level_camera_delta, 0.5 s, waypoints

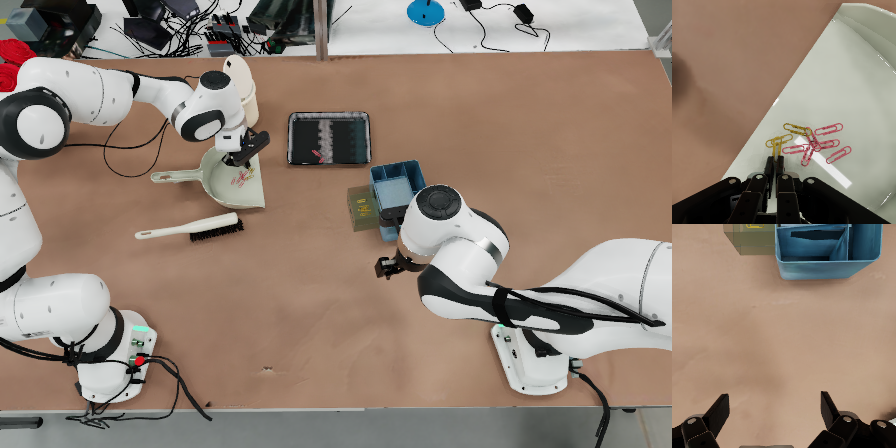R 162 955 308, 1 100 0, 98 -1 20, 88. L -279 1124 713, 1 100 -2, -70 -1 -71, 7. Camera 1141, 0 91 41, 100 0 0

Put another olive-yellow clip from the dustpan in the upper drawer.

R500500500500500500501 L523451487500494499493
